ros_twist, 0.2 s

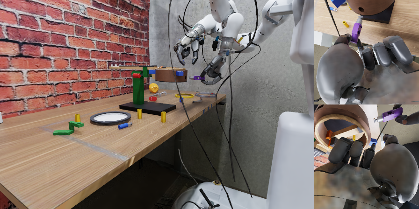R 350 41 252, -22 15 -96, -77 -63 8, 32, tips -66 -142 229, -62 -182 228, -30 -140 134, -6 -137 139, 10 -146 127. L 286 25 182, 70 61 -36, -1 -50 -86, 15, tips -56 158 215, -55 182 216, -28 153 120, -7 157 116, 12 161 110. Camera 28 820 242, 52 -83 -22, -85 -53 0

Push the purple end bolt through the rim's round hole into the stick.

right_twist: {linear: {x: 0.000, y: 0.000, z: 0.000}, angular: {x: 0.00, y: 0.00, z: 0.00}}
right_gripper: {position: 0.034}
right_thumb: {thumb_x: 0.000, thumb_y: 0.000, thumb_z: 0.000}
right_index: {index_x: 0.000, index_y: 0.000, index_z: 0.000}
right_middle: {middle_x: 0.000, middle_y: 0.000, middle_z: 0.000}
right_ring: {ring_x: 0.000, ring_y: 0.000, ring_z: 0.000}
right_little: {little_x: 0.000, little_y: 0.000, little_z: 0.000}
left_twist: {linear: {x: 0.000, y: -0.001, z: -0.004}, angular: {x: 0.00, y: 0.00, z: 0.00}}
left_gripper: {position: 0.000}
left_thumb: {thumb_x: 0.000, thumb_y: 0.000, thumb_z: 0.000}
left_index: {index_x: 0.000, index_y: 0.000, index_z: 0.000}
left_middle: {middle_x: 0.000, middle_y: 0.000, middle_z: 0.000}
left_ring: {ring_x: 0.000, ring_y: 0.000, ring_z: 0.000}
left_little: {little_x: 0.000, little_y: 0.000, little_z: 0.000}
